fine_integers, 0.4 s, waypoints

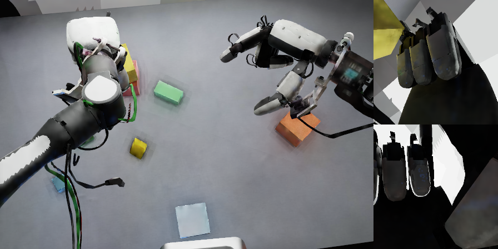R 437 -110 210, -37 93 1, -93 -37 0, 89, tips 34 133 70, 39 17 79, 26 76 4, 40 74 -8, 53 73 -26. L 538 134 105, 11 -49 -87, 97 22 0, 77, tips 32 -126 73, 33 -24 77, 20 -73 12, 33 -72 -2, 47 -71 -15. Camera 162 22 974, 26 -3 -96, -11 -99 0
43733,-10959,20976,-14795,9998,14910,8871,3449,13273,6988,3915,1660,7861,2611,7583,423,3968,7362,-825,5299,7315,-2599,53833,13380,10492,16828,21083,-4458,7721,3240,-12551,7338,3313,-2354,7746,1987,-7260,1184,3331,-7175,-199,4726,-7120,-1549

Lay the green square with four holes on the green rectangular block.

43543,-10791,21004,-14857,9958,14980,9407,3461,13229,6993,3925,1705,7861,2611,7583,423,3968,7362,-824,5299,7315,-2599,53620,14058,14481,17270,20526,-4638,8489,3212,-12666,7335,3290,-2256,7755,1987,-7260,1184,3331,-7175,-200,4726,-7120,-1549
